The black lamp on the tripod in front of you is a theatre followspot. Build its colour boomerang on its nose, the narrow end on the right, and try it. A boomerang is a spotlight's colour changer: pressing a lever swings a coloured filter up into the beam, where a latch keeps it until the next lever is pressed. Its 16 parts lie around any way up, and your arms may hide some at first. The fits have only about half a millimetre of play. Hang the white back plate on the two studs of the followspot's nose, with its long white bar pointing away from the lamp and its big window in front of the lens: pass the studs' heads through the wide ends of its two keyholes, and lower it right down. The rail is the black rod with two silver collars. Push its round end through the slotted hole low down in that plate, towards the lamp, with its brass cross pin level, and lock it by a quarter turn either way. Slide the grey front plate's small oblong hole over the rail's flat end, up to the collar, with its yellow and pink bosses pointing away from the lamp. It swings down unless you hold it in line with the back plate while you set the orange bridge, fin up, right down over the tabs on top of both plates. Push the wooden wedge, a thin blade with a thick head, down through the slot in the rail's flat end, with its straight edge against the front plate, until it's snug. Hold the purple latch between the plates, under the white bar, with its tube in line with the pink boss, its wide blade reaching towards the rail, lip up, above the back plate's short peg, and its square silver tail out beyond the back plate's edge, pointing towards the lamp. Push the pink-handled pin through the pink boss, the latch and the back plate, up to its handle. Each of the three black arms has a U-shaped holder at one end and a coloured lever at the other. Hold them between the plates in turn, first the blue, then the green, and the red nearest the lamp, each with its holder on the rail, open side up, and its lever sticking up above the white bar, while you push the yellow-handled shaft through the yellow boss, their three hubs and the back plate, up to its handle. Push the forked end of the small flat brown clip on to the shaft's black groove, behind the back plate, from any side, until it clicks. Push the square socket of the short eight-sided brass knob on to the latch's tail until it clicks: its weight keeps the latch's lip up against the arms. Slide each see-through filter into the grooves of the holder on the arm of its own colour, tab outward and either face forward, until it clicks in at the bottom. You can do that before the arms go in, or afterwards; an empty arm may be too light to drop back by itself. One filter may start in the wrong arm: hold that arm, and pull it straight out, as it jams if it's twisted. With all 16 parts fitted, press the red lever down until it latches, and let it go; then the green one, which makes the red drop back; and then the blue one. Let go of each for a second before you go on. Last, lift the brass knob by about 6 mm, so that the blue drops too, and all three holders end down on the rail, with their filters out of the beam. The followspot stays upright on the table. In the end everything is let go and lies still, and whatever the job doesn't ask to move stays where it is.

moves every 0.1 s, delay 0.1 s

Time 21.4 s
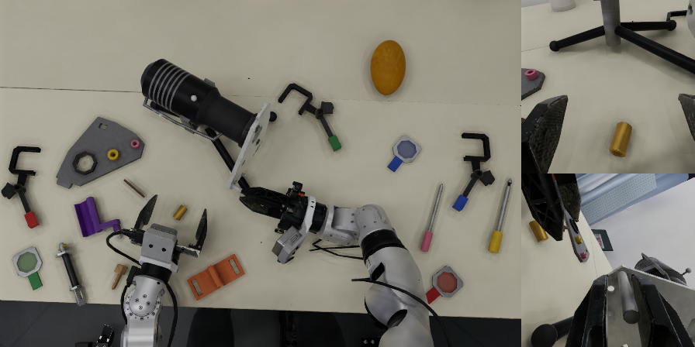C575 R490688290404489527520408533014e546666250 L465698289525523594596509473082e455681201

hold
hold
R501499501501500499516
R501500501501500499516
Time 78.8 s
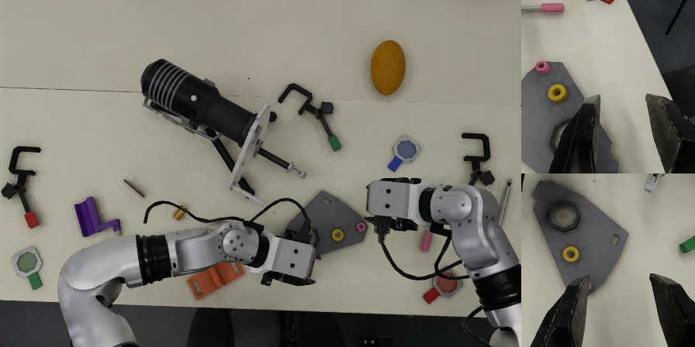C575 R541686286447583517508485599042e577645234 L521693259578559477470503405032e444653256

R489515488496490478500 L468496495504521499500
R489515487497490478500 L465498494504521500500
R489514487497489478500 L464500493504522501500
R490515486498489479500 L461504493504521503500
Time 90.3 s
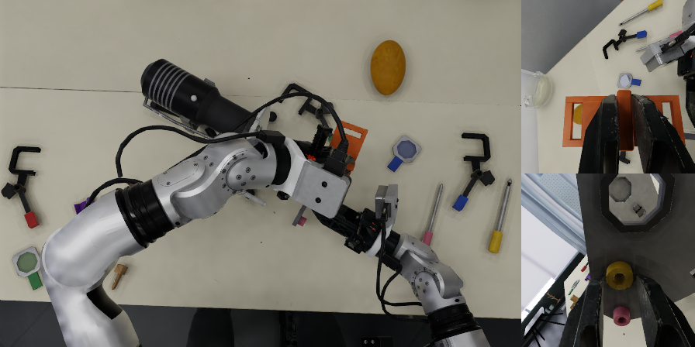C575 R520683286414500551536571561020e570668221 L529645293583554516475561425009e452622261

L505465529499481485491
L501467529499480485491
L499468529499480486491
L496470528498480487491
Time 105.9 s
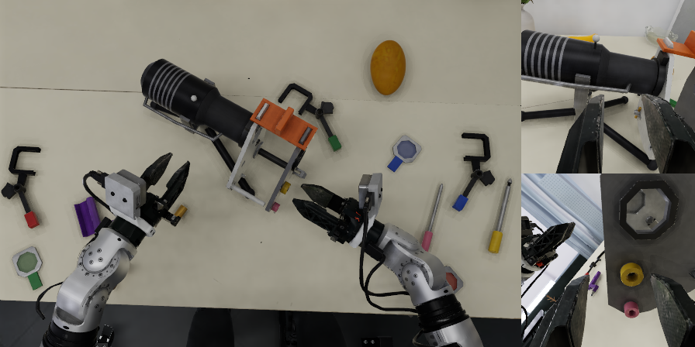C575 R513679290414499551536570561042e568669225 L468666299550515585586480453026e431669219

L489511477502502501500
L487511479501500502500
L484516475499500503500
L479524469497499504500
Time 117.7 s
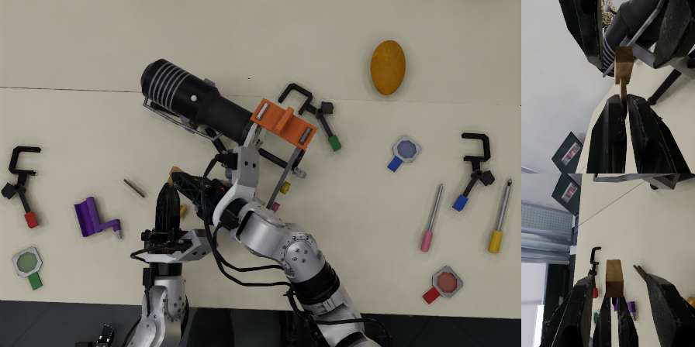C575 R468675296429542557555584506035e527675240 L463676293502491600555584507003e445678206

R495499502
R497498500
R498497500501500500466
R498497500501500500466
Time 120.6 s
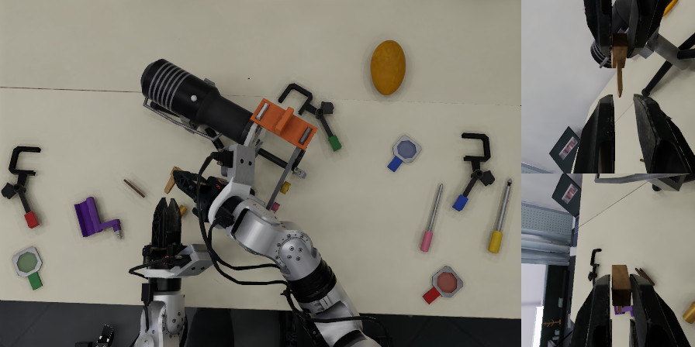C575 R466675296430542558555583506012e526674241 L463678286502494600556583504013e444676199

R514486520516504504490 L526507482493514488540
R518477521522503505490 L529507486491516484534
R517471516523501505490 L529508486489517484514
R515467509523499505490 L528507486488516483505
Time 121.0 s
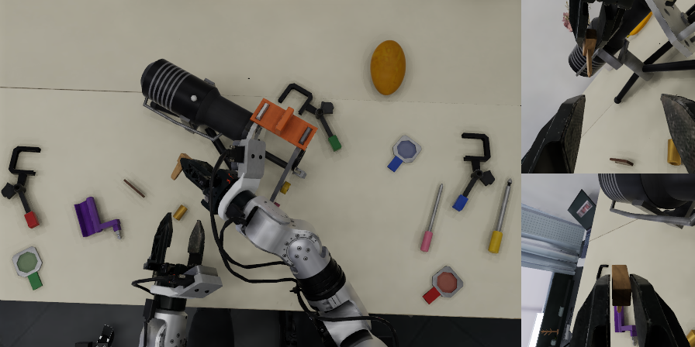C575 R470669301429528565551583521012e530675242 L470680280516501599565575489056e442672195

R515466505523499505490 L527507485488516484500
R517466502524498505490 L527508484487516484500
R519466500524498505490 L527509483487516484500
R523467498524498505490 L528511480487515484500
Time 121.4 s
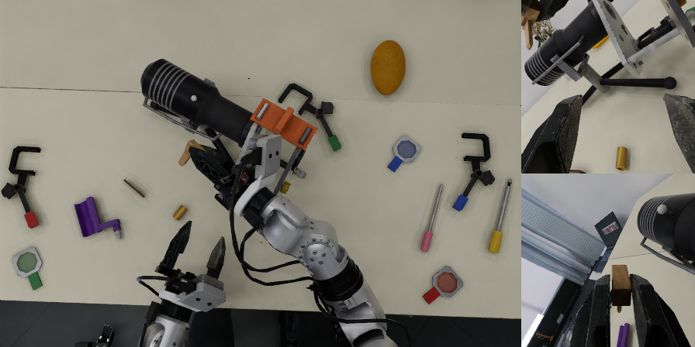C575 R474659302427508567547578542012e535675242 L478682276533510594571563468059e440670194

R525467496524498505490 L530513477486515485500
R530470495524499504490 L531512474487516485500
R533472494524499503490 L531510472487516484500
R538476494525500501490 L521505480491511489500
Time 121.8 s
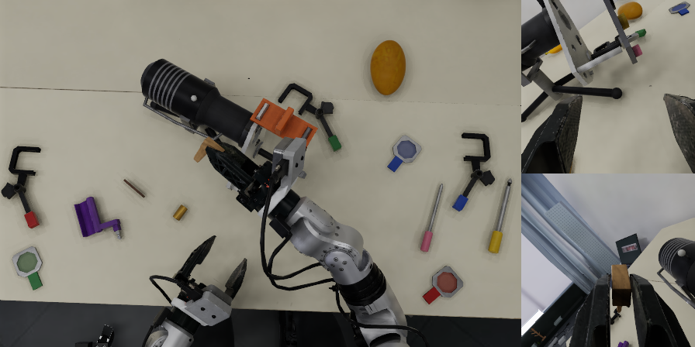C575 R482648299423484562541562566012e544675240 L488686268553517583572542445059e438668193

R541478494525501500490 L511503489495505494500
R530485497517503500490 L503502495497502498500
R531489498516504499490 L502501496
R537493498517504497490 L501501497
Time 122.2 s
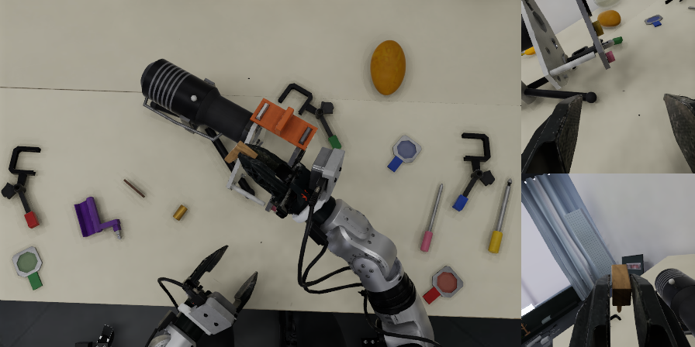C575 R493643296422471556541544580012e552675236 L492687264560518578570535438059e437667193

R536495500515505497490 L501501497
R536498501515505495490e514499487 L501501498
R539503501515506493490
R540508504514507491490
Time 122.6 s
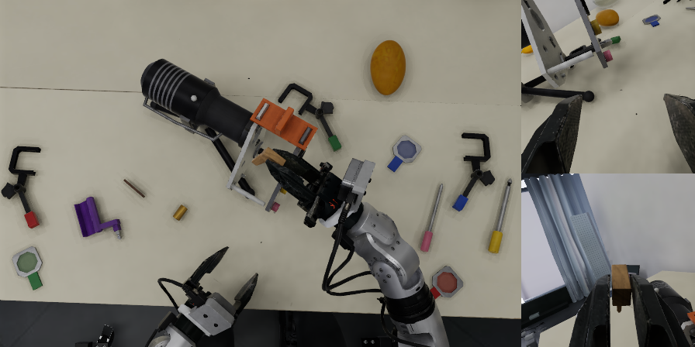C575 R501642294422466552543531585012e557674232 L492687264560519578570533437059e437667192

R539513506511508490490
R539518508509508489490
R542523509508509488490
R530515508506507491490
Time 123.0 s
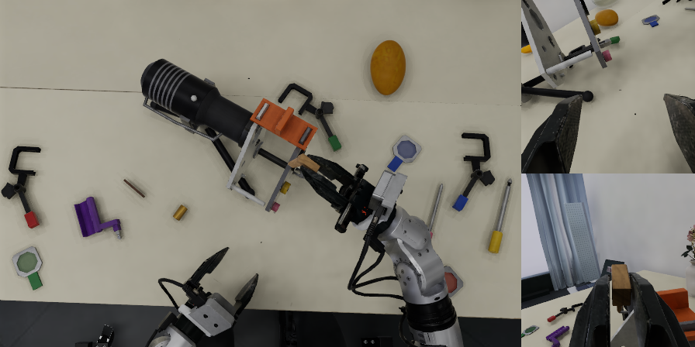C575 R514648293420469552551513585012e562673227 L492687264561519577570533437059e437667192

R526519508504507491490
R525526509502506490490
R529535511500507488490
R524525510500506491490
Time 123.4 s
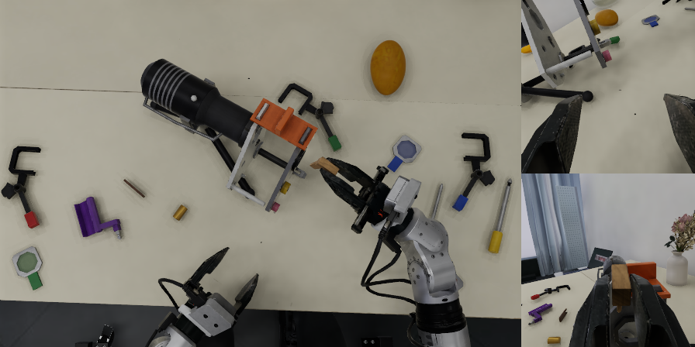C575 R521656295420476555555504583012e563673224 L492687264561519577570533437059e437667192

R516528509499504491490
R509533510497502491490
R506540511495501490490
R505531508496501492490
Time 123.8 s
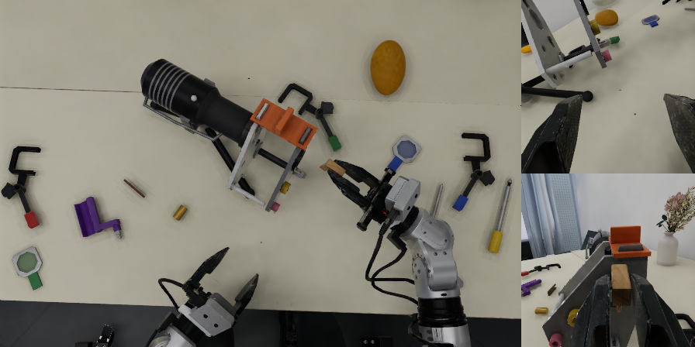C575 R525667297419485556557502582012e563673225 L492687264561519577570533437059e437667192

R500524506497500493490
R495518505498499495490
R493516505499498495490
R495514504499498495490
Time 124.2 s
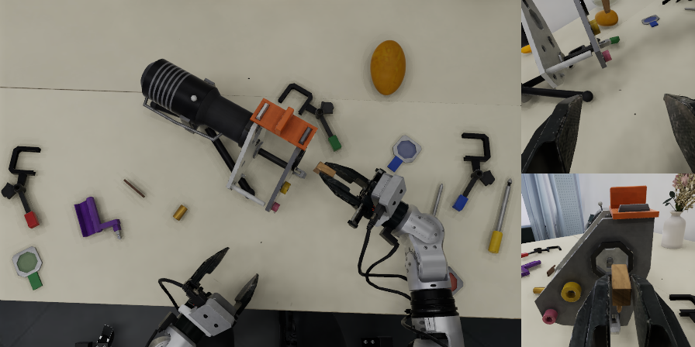C575 R522675298416493554554502584012e561674227 L492687264561519577570533437059e437667192

R498512504499499496490
R499509504499500497490
R500508504500500497490
R500507504500500497490
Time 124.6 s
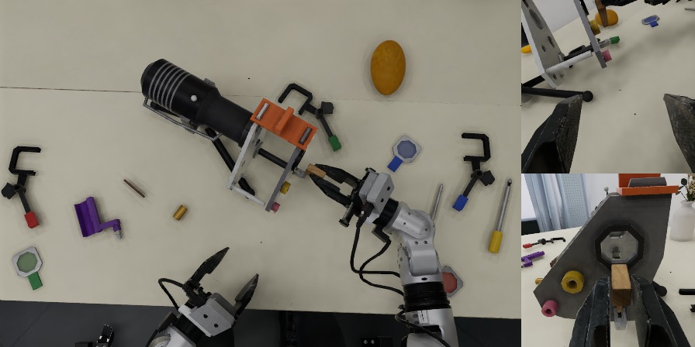C575 R519679299414496551551501586012e560674229 L492687264561519577570533437059e437667192

R501507504500500497490
R501506504499500497490
R502504504
R504502504
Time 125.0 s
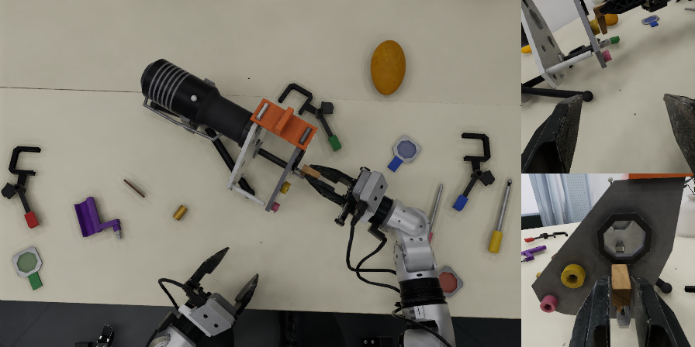C575 R517681299413499549549501587012e559674231 L492687264561519577570533437059e437667192

R505501504
R506500504
R505499503
R506499503
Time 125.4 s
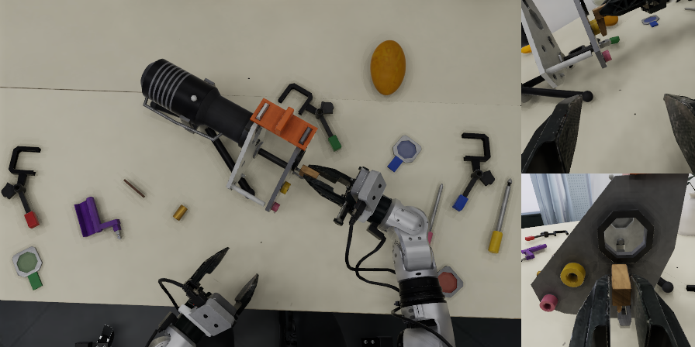C575 R517682299413500549549501587012e559674231 L492687264561519577570533437059e437667192

R505499503
R504499503
R503500502
R502500501
hold
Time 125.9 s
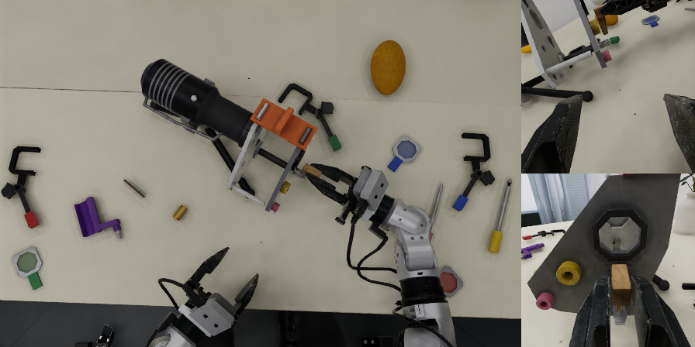C575 R518682300413500550550501587012e559674231 L492687264561519577570533437059e437667192

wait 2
R498501501
R495503503
R494503503
R492504502
R492505502
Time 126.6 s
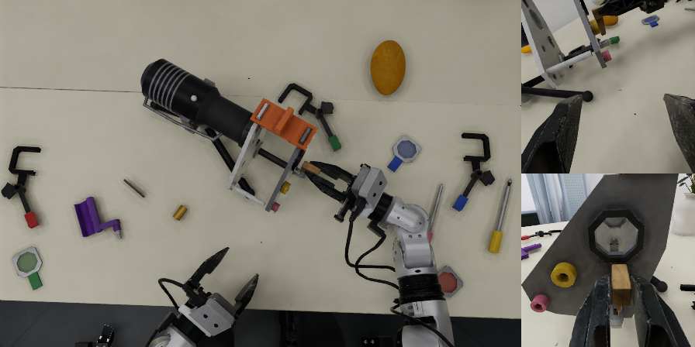C575 R518682301414500551551500586012e558674232 L492687264561519577570533437059e437667192

R491505502
R494503501
R496502499
R497501499
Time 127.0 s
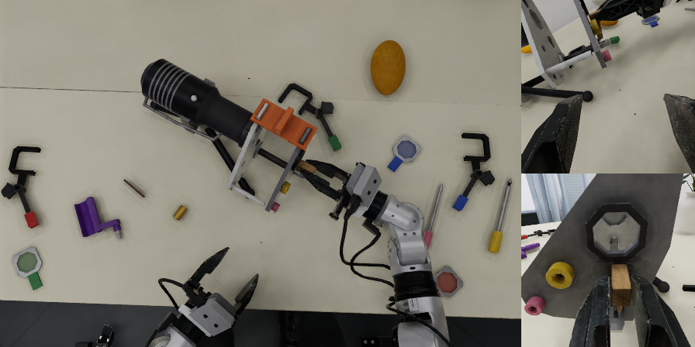C575 R516683302414500551551500586012e557674233 L492687264561519577570533437059e437667192

R497501499
R497501499
R497501499
R498501499
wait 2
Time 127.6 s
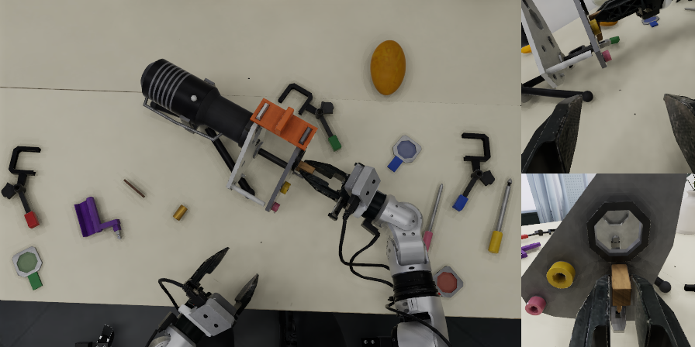C575 R515684301414500550550501586012e557674233 L492687264561519577570533437059e437667192

hold
R499503500
R499505500
R500505500
R501506500
R500507500
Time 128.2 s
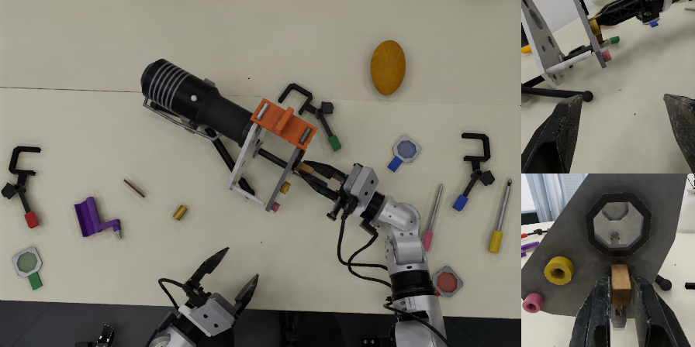C575 R515685302414500551551501586012e556674233 L492687264561519577570533437059e437667192

R500506500
R500504500
hold
hold
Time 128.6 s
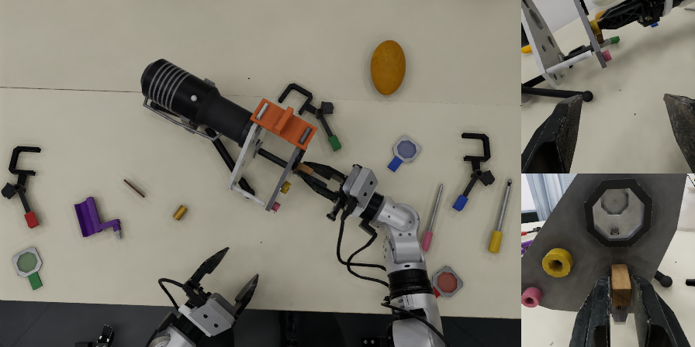C575 R515687302414500551551501586012e555675234 L492687264561519577570533437059e437667192

hold
R499503500500500498490
R499506500499500496490
R499506500499500497490
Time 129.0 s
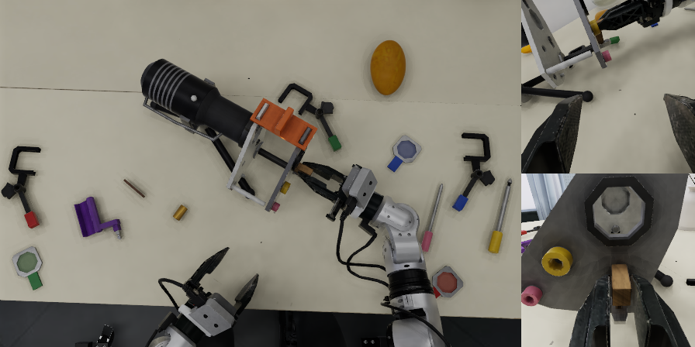C575 R515687302414501550550500586012e555675234 L492687264561519577570533437059e437667192

R500507500
R500507500
R500506500
R500508500
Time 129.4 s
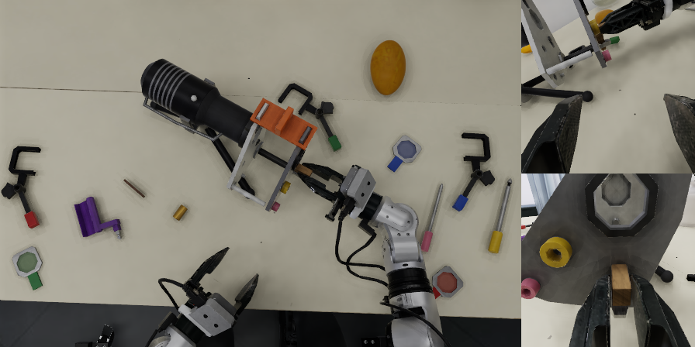C575 R515689302414502550550499586012e555675234 L492687263561519577570533437059e437667192

R499510500
R500509500
R499508500
R499507499
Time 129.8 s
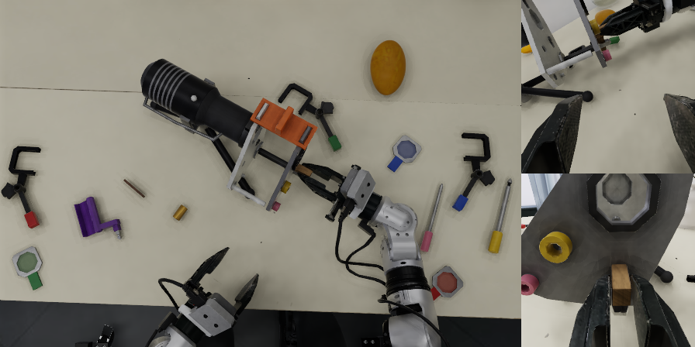C575 R515689302413501550550498587012e554675235 L492687263561519577570533437059e437667192

R499507499
R499507499
R499507499
R499507499
R499507499497500499490
R499507499497500499490
R499507499497500499490
R499507499497500499490
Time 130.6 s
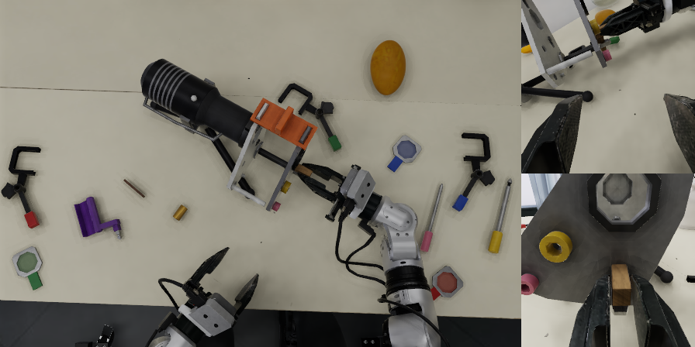C575 R515689302413501550550497587012e554674236 L492687263561519577570533437059e437667192

R499507499497500499490
R499507499497501499490
R499507499497501499490
R500508500497500499490
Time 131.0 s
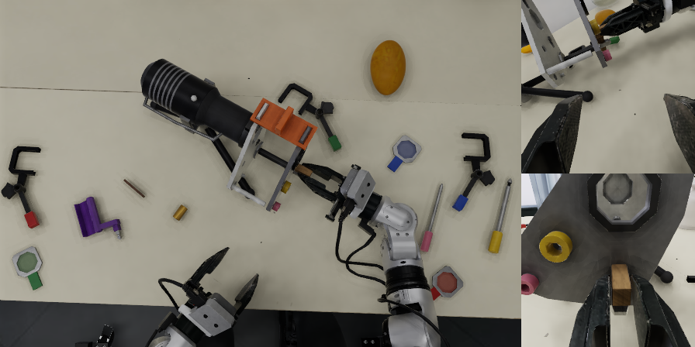C575 R515689302413501550550497587012e554674236 L492687263561519577570533437059e437667192

R500509501497500500490
R500509501496500500490
R500508500496501500490
R500508500496501499490
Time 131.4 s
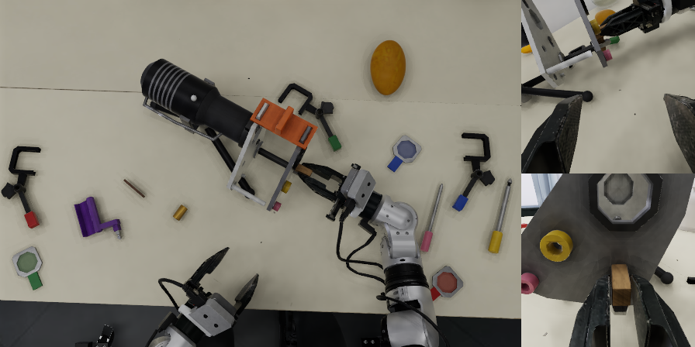C575 R515689302413500549548496587012e553674237 L492687263561519577570533437059e437667192

R500508500496501499490
R500508500496501499490
R500508500496501499490
R500508500496501499490
R500508500496501499490
R499508500496501499490
R500508500496501499490
R499508500496501499490
R500508500496501499490
R500508500496501499490
R500504500498501500490
R500500500500500500490
R500500500500500500523
R500501500500500500523
R500500500500500500518
hold
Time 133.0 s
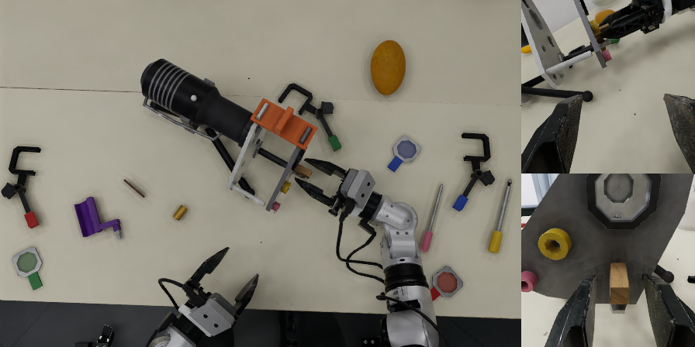C575 R515690302413500549548497587032e553674237 L492687263561519577570533437059e437667192

hold
hold
hold
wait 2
R507494497
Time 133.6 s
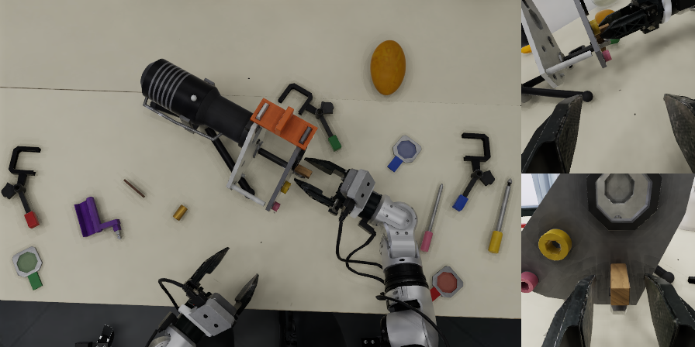C575 R515690302412500548548497587033e553674237 L492687263561519577570533437059e437667192

R514489494
R519484491
R519480491
R526487489497508502500 L502509501498505504500
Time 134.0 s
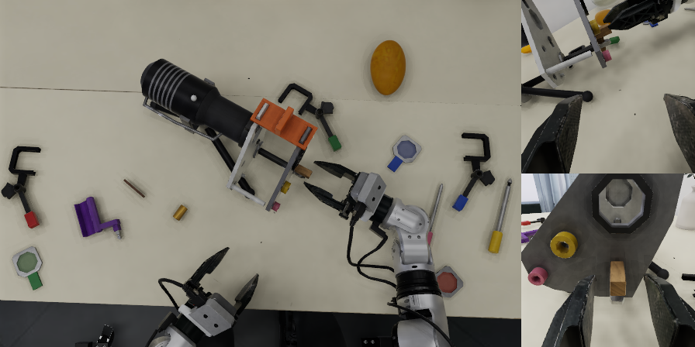C575 R520687299412502548548496588033e558674232 L492687263561519577570533437059e437667193

R532495486494515503500 L505518503495510508500
R524497490496513503500 L504518503495509508500
R523498492496514502500 L494519510492507510500
R527503492494517501500 L486520516490507514500
